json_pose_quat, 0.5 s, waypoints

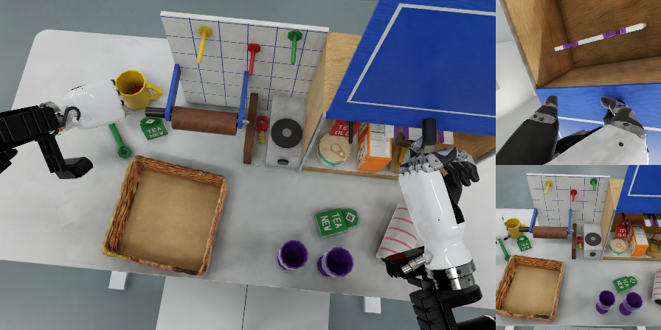R 409 -262 264, 89 -44 -11, 45 86 25, 48, tips -3 132 204, -1 183 211, -19 118 166, -41 124 160, -62 131 156. L 481 326 40, 24 16 -96, 54 -84 -1, 27, tips 13 118 202, 14 166 216, 27 115 170, 49 119 164, 70 124 158. Camera 176 0 757, 32 3 -95, 13 -99 1
{"right": {"position": [0.409, -0.262, 0.264], "rotation": [0.663, 0.258, 0.699, -0.068], "gripper": 0.048, "thumb": [-0.003, 0.132, 0.204], "index": [-0.001, 0.183, 0.211], "middle": [-0.019, 0.118, 0.166], "ring": [-0.041, 0.124, 0.160], "little": [-0.062, 0.131, 0.156]}, "left": {"position": [0.481, 0.326, 0.040], "rotation": [0.044, -0.950, -0.275, -0.138], "gripper": 0.027, "thumb": [0.013, 0.118, 0.202], "index": [0.014, 0.166, 0.216], "middle": [0.027, 0.115, 0.170], "ring": [0.049, 0.119, 0.164], "little": [0.070, 0.124, 0.158]}}

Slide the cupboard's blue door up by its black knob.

{"right": {"position": [0.403, -0.261, 0.258], "rotation": [0.665, 0.257, 0.698, -0.067], "gripper": 0.046}, "left": {"position": [0.483, 0.331, 0.018], "rotation": [0.045, -0.942, -0.301, -0.140], "gripper": 0.025, "thumb": [0.013, 0.117, 0.202]}}
